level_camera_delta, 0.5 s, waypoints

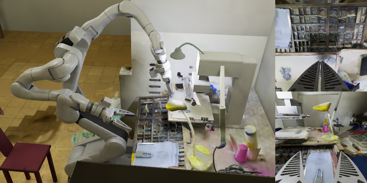R -36 1058 1232, 93 36 -11, -12 0 -99, 119. L 222 1062 1543, 31 95 -3, 9 0 100, 3. Camera 1217, 0 56 83, 100 0 0

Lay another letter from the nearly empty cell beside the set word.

L503511499501501502497
